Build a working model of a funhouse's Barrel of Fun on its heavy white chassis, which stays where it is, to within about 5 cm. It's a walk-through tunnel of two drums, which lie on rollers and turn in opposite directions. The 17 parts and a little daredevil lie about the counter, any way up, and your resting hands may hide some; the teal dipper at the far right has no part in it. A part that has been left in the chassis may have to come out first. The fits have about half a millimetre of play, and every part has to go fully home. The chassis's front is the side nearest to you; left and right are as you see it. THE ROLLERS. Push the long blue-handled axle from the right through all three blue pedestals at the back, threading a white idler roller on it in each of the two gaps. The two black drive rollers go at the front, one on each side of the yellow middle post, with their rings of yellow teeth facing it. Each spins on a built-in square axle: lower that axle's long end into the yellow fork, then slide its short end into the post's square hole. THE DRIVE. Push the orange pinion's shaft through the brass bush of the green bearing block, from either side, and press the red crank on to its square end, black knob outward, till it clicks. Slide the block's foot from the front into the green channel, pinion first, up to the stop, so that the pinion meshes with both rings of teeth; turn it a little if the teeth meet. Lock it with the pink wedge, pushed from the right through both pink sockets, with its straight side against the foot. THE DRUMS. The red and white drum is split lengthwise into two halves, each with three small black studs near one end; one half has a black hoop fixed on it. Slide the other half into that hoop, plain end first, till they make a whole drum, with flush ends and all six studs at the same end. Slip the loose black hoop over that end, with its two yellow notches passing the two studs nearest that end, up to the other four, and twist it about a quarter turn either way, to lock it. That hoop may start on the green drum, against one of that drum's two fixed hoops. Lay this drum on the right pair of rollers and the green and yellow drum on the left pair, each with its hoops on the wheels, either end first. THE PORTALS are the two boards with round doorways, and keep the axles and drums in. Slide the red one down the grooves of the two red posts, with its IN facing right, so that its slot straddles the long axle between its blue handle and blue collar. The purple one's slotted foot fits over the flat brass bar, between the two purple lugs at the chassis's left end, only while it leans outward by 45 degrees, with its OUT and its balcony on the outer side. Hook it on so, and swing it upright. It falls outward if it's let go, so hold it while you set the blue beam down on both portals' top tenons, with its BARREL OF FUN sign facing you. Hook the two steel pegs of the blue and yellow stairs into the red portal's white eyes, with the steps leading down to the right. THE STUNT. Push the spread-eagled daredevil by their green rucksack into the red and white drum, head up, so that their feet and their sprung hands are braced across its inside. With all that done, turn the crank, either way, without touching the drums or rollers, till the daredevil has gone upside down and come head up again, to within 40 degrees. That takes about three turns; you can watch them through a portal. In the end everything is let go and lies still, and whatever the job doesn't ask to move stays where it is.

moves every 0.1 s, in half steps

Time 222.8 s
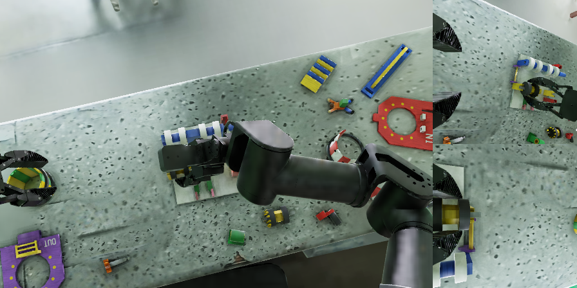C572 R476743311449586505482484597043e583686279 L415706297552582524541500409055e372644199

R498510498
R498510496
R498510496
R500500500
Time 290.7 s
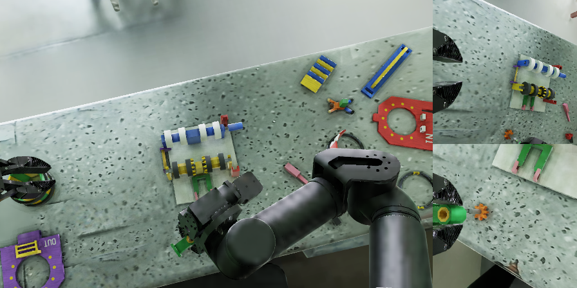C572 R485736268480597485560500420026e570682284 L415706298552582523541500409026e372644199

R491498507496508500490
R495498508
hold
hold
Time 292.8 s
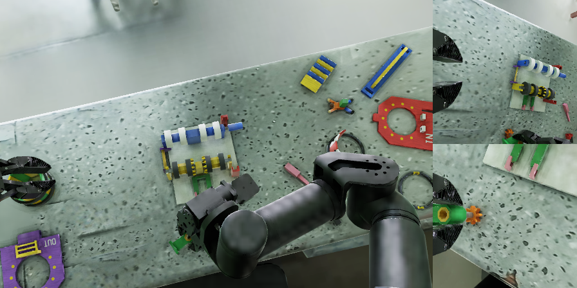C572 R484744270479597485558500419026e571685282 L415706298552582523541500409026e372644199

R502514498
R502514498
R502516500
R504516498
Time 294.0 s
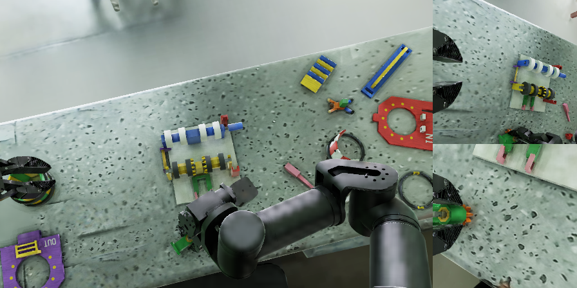C572 R484751270479597485558500419026e572688280 L415706298552582523541500409026e372644199

hold
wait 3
R502502500500500500519
R502502500500500500519
R500500500500498500516
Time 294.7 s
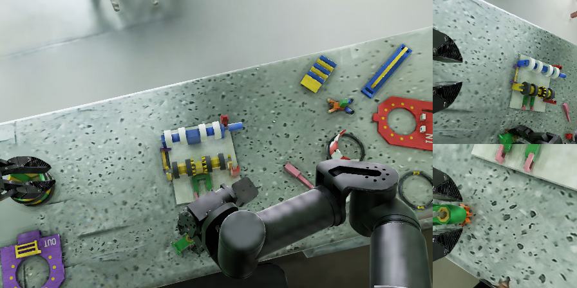C572 R484751270479597485558500419039e572689280 L415706298552582523541500409026e372644199

R500500498500498500507
hold
hold
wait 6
R509456507
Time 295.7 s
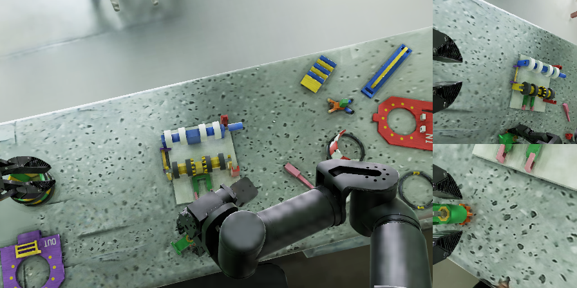C572 R485750269480597484559499419043e573688280 L415706298552582523541500409026e372644199

R519412514
R506434519
R497478512
hold
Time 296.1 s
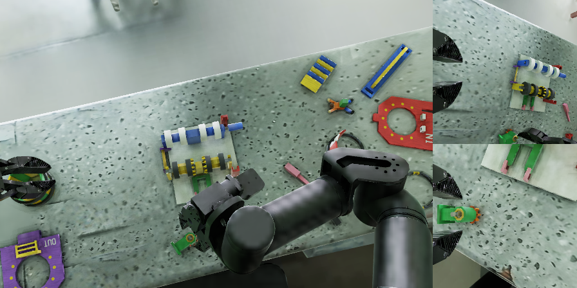C572 R487740271479597485559500419043e574682284 L415706298552582523541500409026e372644199

hold
R500492500502486502492
R500486500504470504492
R502484504506464505494
R502484504508462505500
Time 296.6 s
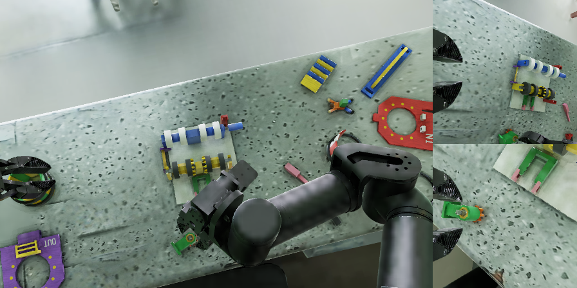C572 R487738270480596483575504434037e578679284 L415706298552582523541500409026e372644199

R505486507508462505500
R513488507508464503500
R525492508508464503500
R531494509508462503500
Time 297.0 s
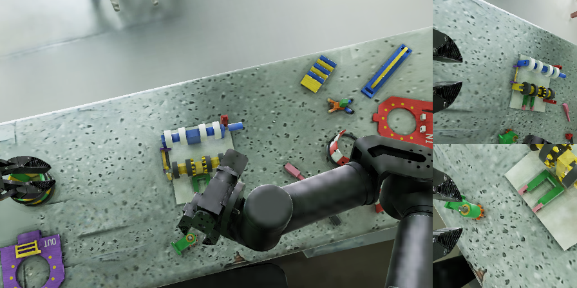C572 R490736271482597483591510459036e585674285 L415706298552582523541500409026e372644199

R543498512508464503500
R549498513508464505500
R553500513506464503500
R553500513506464503500
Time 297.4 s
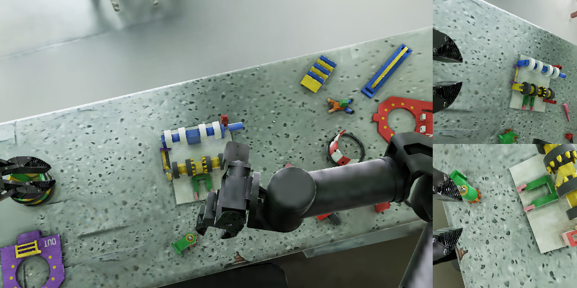C572 R500735273484597483598514486036e596668282 L415706298552582523541500409026e372644199

R553502513508464505500
R555502513508464503500
R555502513508464503500
R553500515508464505500
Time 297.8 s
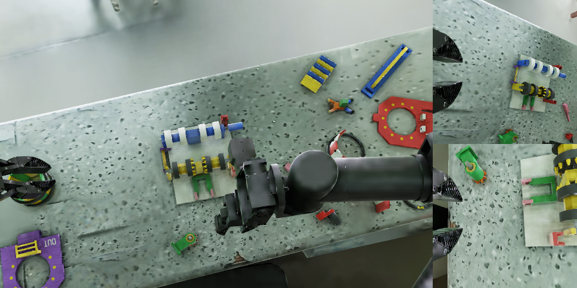C572 R511735274486598483597517515036e604662278 L415706298552582523541500409026e372644199

R553500515506464503500
R553500515506464503500e523468490
R553500513508464505500e521468490
R555500515508464503500
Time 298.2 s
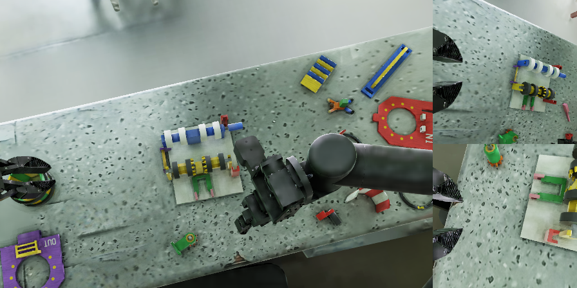C572 R521735276487598484589518542036e609657276 L415706298552582523541500409026e372644199

R553500513508464503500
R553500513508464503500
R553500513506464503500
R551498515508464505500
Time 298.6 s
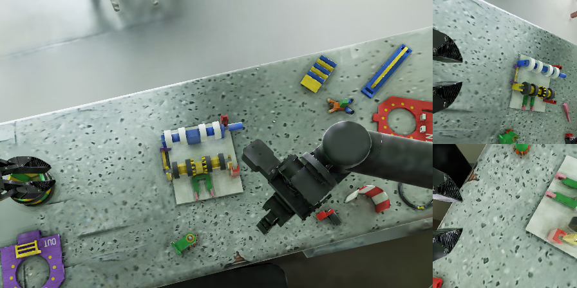C572 R533736278489598485573518566036e612654273 L415706298552582523541500409026e372644199

R551498513508464505500
R551498513508464505500
R551498513508462505500
R551498511506462503500
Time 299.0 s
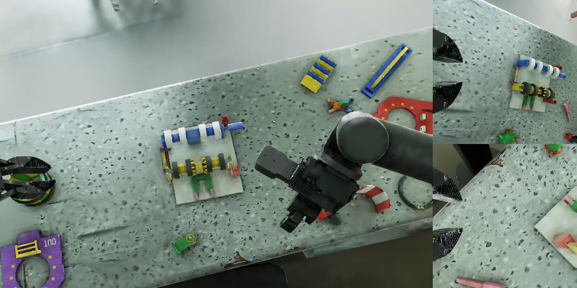C572 R544736280490599488551516585036e616653270 L415706298552582523541500409026e372644199

R549498509506464503500
R548498507506464505500
R548496505506462505500e539480454
R552494507508460505500
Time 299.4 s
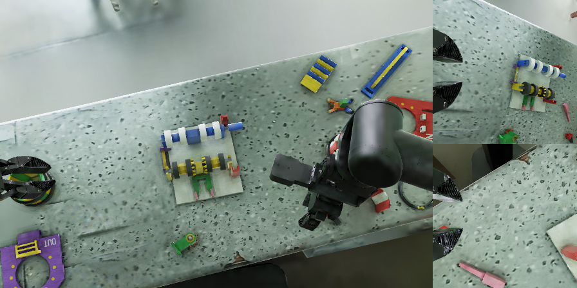C572 R553736283490599489530513595036e620653264 L415706298552582523541500409026e372644199

R560494508510454505500e558458417
R562492504510448505500e562458398
R549490493504456502500e548468416
R548492485504452502500e545478410
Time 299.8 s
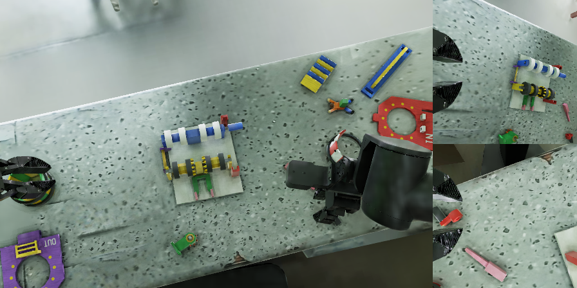C572 R560736286489599493509508599036e627648254 L415706298552582523541500409026e372644199

R546498484504450502500e539484407
R534504481500466500500e524490434
R524516480500470500500e517494453
R515518493504466504500
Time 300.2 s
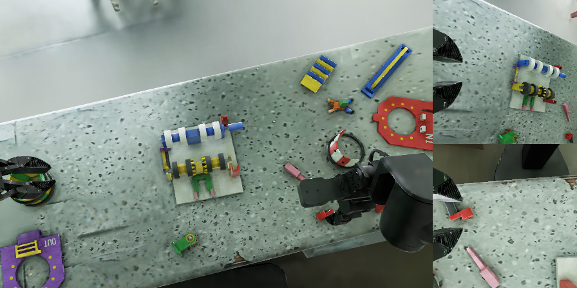C572 R565737285489599494481504598036e632646242 L415706298552582523541500409026e372644199

R513520491502468502500
R509520493502472502500
R503518494502476502500
R504516496502478502500
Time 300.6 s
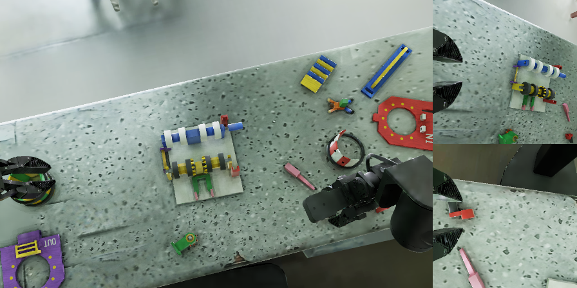C572 R566740285488599494461501592036e633645237 L415706298552582523541500409026e372644199

R502516496504476502500
R504516496504478500500
R503512494500488500500
R502506496
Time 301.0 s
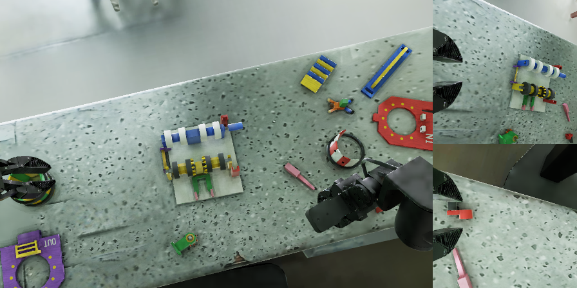C572 R566742285488599495451498587036e633645236 L415706298552582523541500409026e372644199

hold
hold
hold
R498522496498496500500
R495538493
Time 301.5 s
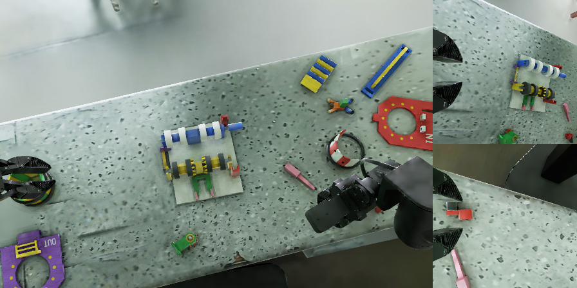C572 R566745285488599495449499586036e633646237 L415706298552582523541500409026e372644199

R493540491498496502500
R495534493
R498528496500498500500
R498516496
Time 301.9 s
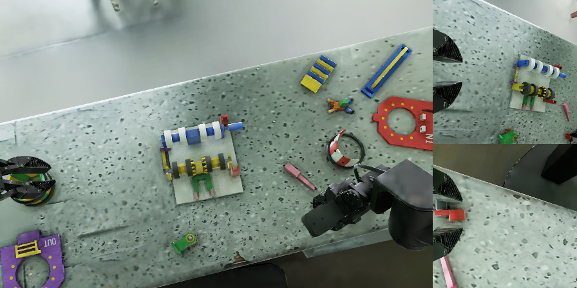C572 R565751284488599494448499585036e632648240 L415706298552582523541500409026e372644199

R498512496
R498514500
R498516500
R498516498
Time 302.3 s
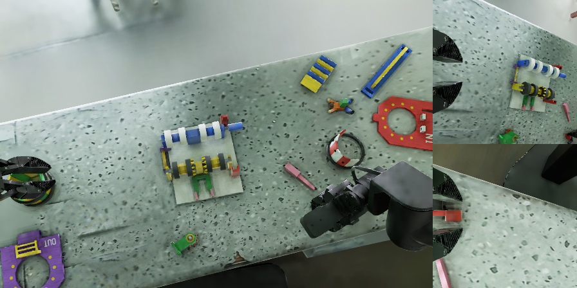C572 R565753283488599494448499585036e632649241 L415706298552582523541500409026e372644199

R498516498
R498512498
R498506500
hold
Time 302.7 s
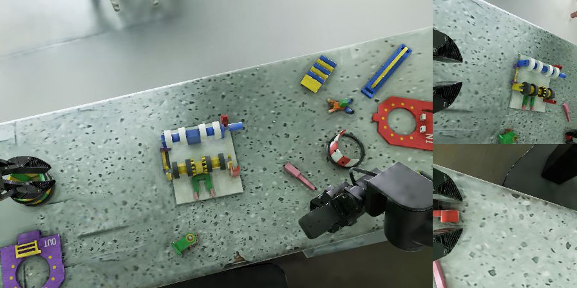C572 R565755283488599494448499585036e632650242 L415706298552582523541500409026e372644199

hold
hold
R500502500500500500464
R500502500500500500464
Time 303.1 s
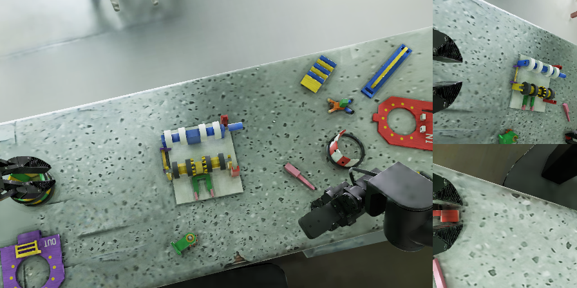C572 R565755283488599494448499585021e632650242 L415706298552582523541500409026e372644199

R500500500500500500475
R500500500500498500485
R500500500500498500485
R500500500500500500485
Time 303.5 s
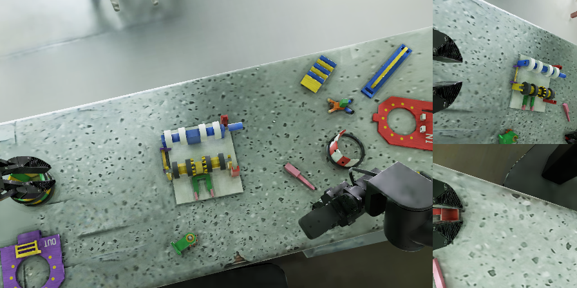C572 R565755283488599494447499585016e632649242 L415706298552582523541500409026e372644199

hold
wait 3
R500474500
R500450500
R499436508
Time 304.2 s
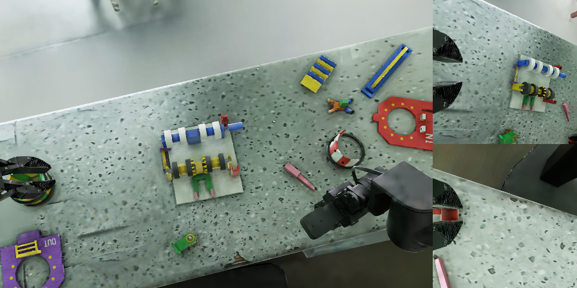C572 R565749282488599493447500585016e632648240 L415706298552582523541500409026e372644199

R499436508
R499460508
R497484506
R498496500
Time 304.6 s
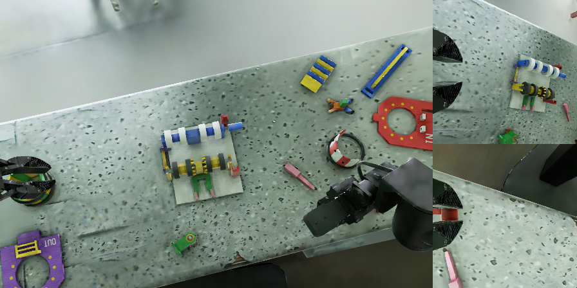C572 R565743283488599493447499585016e633646238 L415706298552582523541500409026e372644199

hold
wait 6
R482502498500484500490
R462504494500468500490
R451504491500464500490
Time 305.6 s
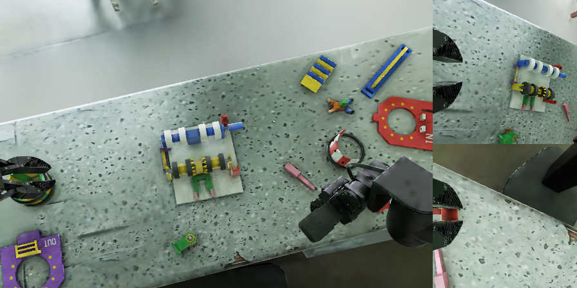C572 R560743282489599492436499577016e632648241 L415706298552582523541500409026e372644199

R451506491498464500490
R451506491498462500490
R450506493500462500490
R451506491500464502490
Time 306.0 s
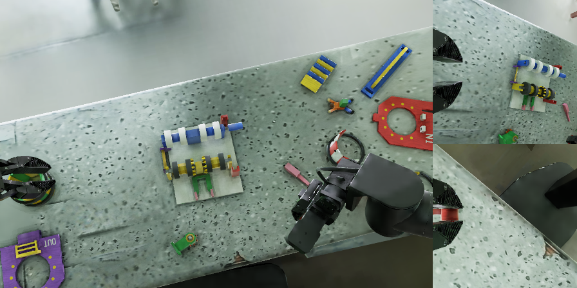C572 R550744280492599489418499557016e628652251 L415706298552582523541500409026e372644199

R451506491500464502490
R453506491500464500490
R451504491500462500490
R450506493500462500490
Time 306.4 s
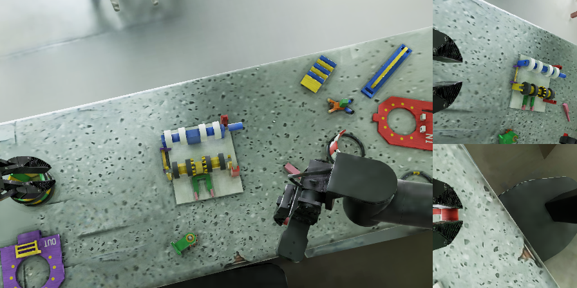C572 R540745279495599487405499533016e622656261 L415706298552582523541500409026e372644199

R452506493500462500490
R453506491500464500490
R452506493500464500490e456530544
R452506493500462500490e452530544
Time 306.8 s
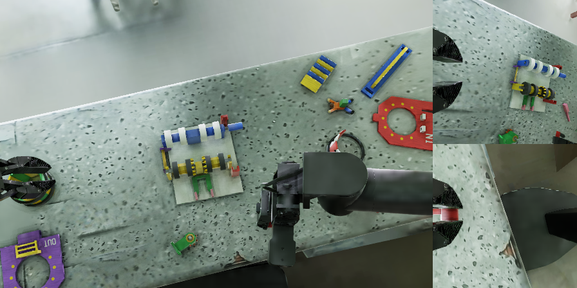C572 R531745277499599487400500506016e613661271 L415706298552582523541500409026e372644199

R449506491500464500490
R449506491500464500490
R450506493500462500490
R452506493500462500490
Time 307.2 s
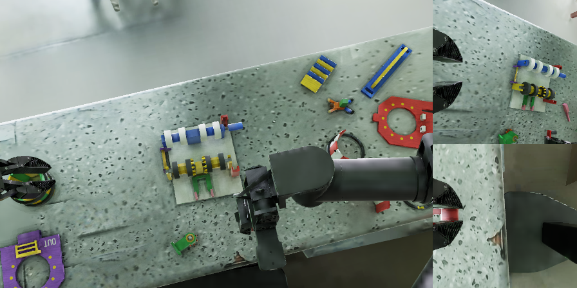C572 R521746275502599487402499479016e602664279 L415706298552582523541500409026e372644199

R452506493500462500490
R472504497500478500490
R476504498500482500490
R472504495500478500490
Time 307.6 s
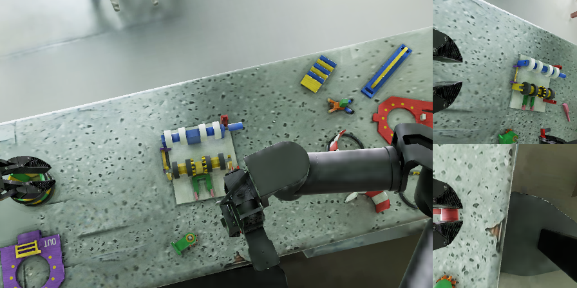C572 R514747274504599487408499462016e594665284 L415706298552582523541500409026e372644199

R469504493500478500490
R484504496500488500490
R488502497500490500490
R486502497500488498490
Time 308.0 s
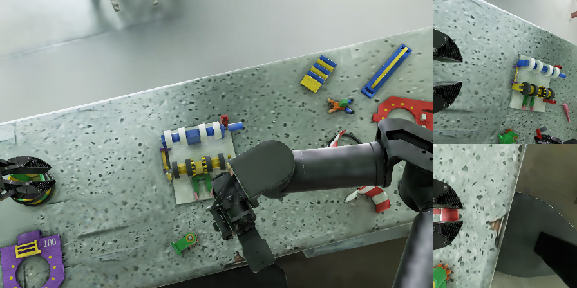C572 R511747274506599488412499452016e588666287 L415706298552582523541500409026e372644199

R482502496500486498490
R484504496500488500490
R486504499500488500490
R486504497500488500490
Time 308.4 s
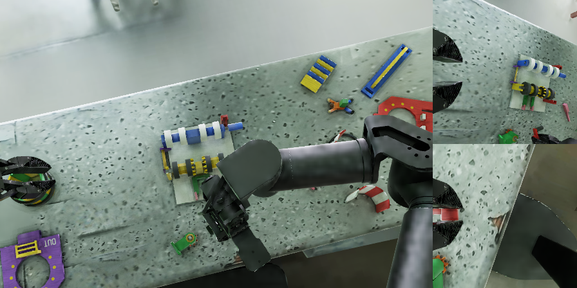C572 R508747273507599488417499445016e583666289 L415706298552582523541500409026e372644199

R488502497500492500490
R494502499
hold
hold
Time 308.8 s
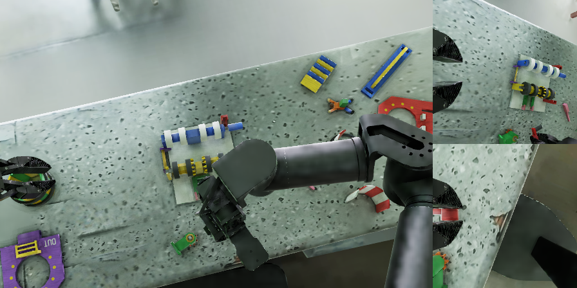C572 R507748273507599489418499443016e581666289 L415706298552582523541500409026e372644199

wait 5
R500510498
R500520498
R502522496
R502518496
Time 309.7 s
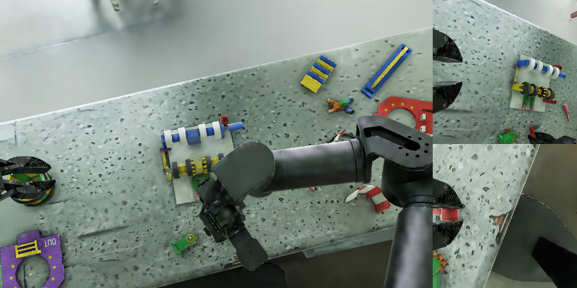C572 R506751273507599489418500443016e581667289 L415706298552582523541500409026e372644199

R500516496
R500516496
R500516496
R500514496
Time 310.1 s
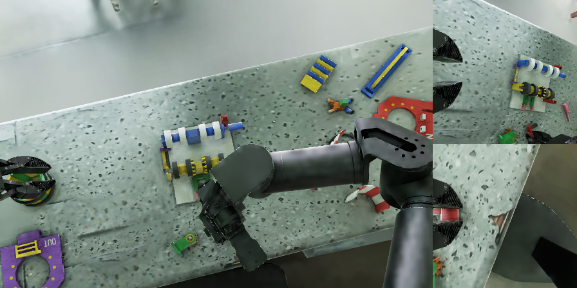C572 R506754273507599489418500443016e580669289 L415706298552582523541500409026e372644199

R500508496
R500504496
hold
hold
R500506498
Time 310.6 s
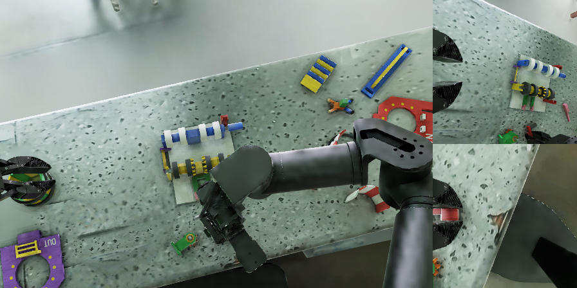C572 R506754273507599489418499443016e580669289 L415706298552582523541500409026e372644199

R500510498
R502512498
R502512498
R500500500
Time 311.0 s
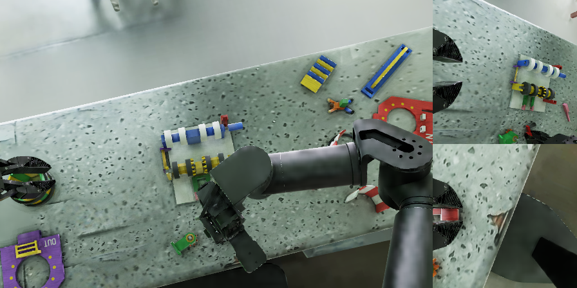C572 R506755273507599489418499442016e580670288 L415706298552582523541500409026e372644199

hold
R500500500
R500498500
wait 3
R502498502500500500520
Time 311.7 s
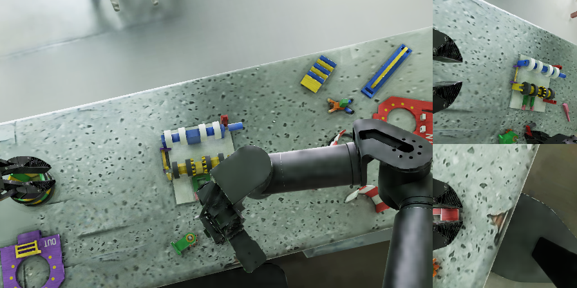C572 R506755273507599489418499443017e580670288 L415706298552582523541500409026e372644199

R500498500500500500520
R500500500500498500517
R500500500500500500507
hold
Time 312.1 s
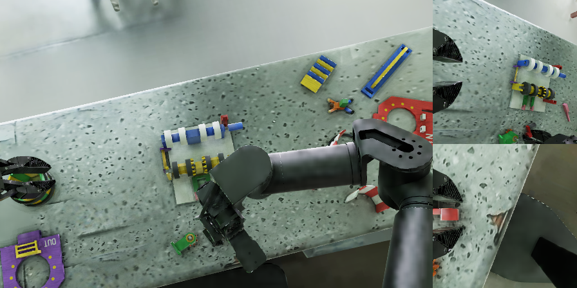C572 R506755273507599488418499443034e580669288 L415706298552582523541500409026e372644199

hold
hold
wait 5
R497462506500500500526
R495422510500500500526
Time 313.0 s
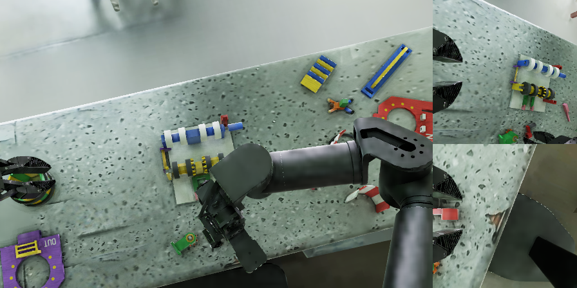C572 R506750272508599487418499443047e580668289 L415706298552582523541500409026e372644199

R494436518505486511519
R496470516506472517507
R505492509504466517500
R503498508504466517500
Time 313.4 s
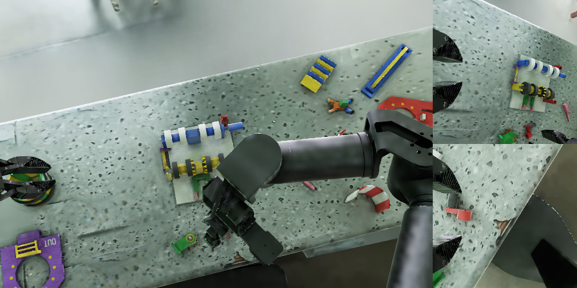C572 R506744274499600491432493427059e583664289 L415706298552582523541500409026e372644199

R505500509504468517500
R503500508504468517500
R503500506502466516500
R504500502502466516500
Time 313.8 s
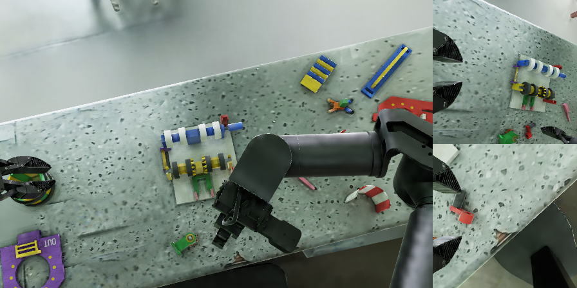C572 R507744276489599493453488412059e586664288 L415706298552582523541500409026e372644199

R503500506504468517500
R504500504502468516500
R504498502502468518500
R504498502502468518500
